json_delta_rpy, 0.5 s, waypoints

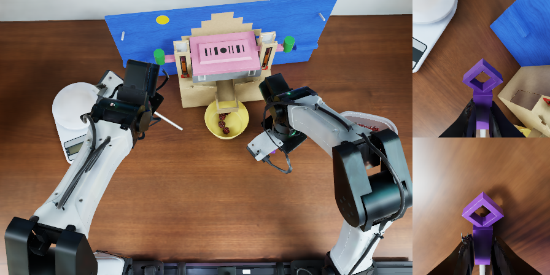R 340 -158 18, 5 -12 -99, 80 60 -4, 14. L 384 201 167, 53 16 -83, 73 -58 36, 13. Camera 29 38 895, 35 1 -94, -1 -100 -1

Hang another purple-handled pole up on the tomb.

{"right": {"position": {"x": 12.8, "y": 13.9, "z": 87.8}, "rotation": {"roll": 2.5, "pitch": -2.9, "yaw": -3.4}, "grip": 0.00}, "left": {"position": {"x": 50.9, "y": 27.1, "z": 59.4}, "rotation": {"roll": 36.0, "pitch": -6.5, "yaw": -38.2}, "grip": 0.00}}
